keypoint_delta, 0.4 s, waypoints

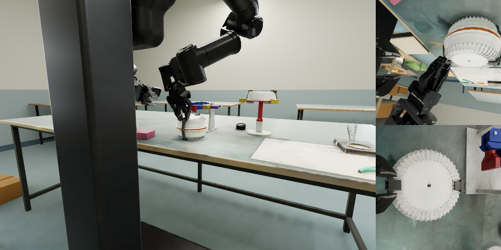R -18 110 802, 21 92 35, 87 -1 -50, 25. L -160 44 858, 61 37 -70, 34 -92 -19, 26. Camera 212, 0 18 98, 100 0 0

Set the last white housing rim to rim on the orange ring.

R503498504517503482474504507 L499500500503495500501504501
